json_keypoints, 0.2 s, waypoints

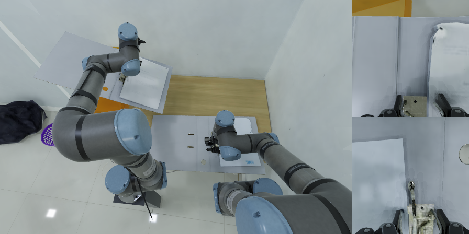R 248 -130 51, 0 0 -100, -4 100 0, 51. L 577 378 306, 29 35 -89, -1 -93 -37, 51. Camera -136 -15 1004, 50 12 -86, 10 -99 -7
{"right": {"points": [247.7, -129.9, 170.6, 249.2, -165.1, 50.6, 246.6, -94.6, 50.6]}, "left": {"points": [541.8, 336.0, 413.2, 576.2, 345.2, 293.3, 576.9, 410.9, 319.4]}}

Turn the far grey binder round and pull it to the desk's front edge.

{"right": {"points": [239.6, -127.7, 168.5, 239.9, -142.6, 48.5, 239.6, -112.9, 48.5]}, "left": {"points": [541.8, 336.0, 413.2, 576.4, 363.8, 300.7, 576.7, 392.2, 312.0]}}
